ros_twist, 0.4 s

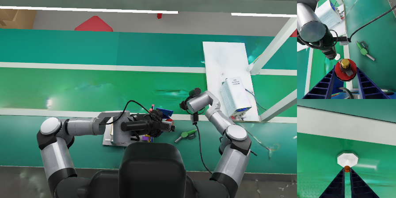R 531 -246 36, 25 5 -97, -20 98 -1, 11. L 336 -109 283, 26 -73 -63, -90 6 -44, 41. Camera 30 -11 1227, 41 0 -91, 3 -100 1

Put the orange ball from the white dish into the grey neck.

right_twist: {linear: {x: -0.075, y: 0.009, z: 0.102}, angular: {x: 0.34, y: -0.28, z: 0.53}}
right_gripper: {position: 0.000}
left_twist: {linear: {x: -0.015, y: 0.046, z: 0.040}, angular: {x: 0.00, y: 0.00, z: 0.00}}
left_gripper: {position: 0.000}
